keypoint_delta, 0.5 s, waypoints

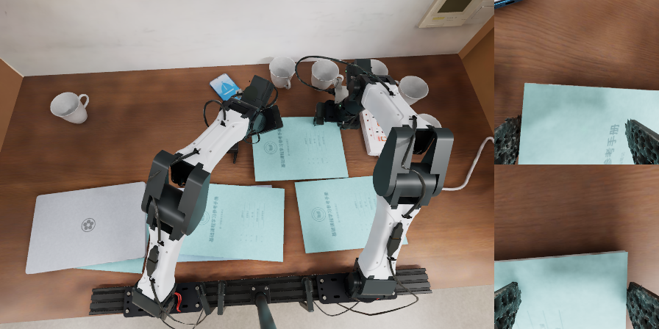R 259 754 433, -18 97 17, 98 18 -4, 85. L 45 729 411, 26 89 38, 93 -34 16, 84. Camera 789, -1 93 36, 100 1 0

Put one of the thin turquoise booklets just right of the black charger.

R494491518478482494464504506 L533490511515489490528501501
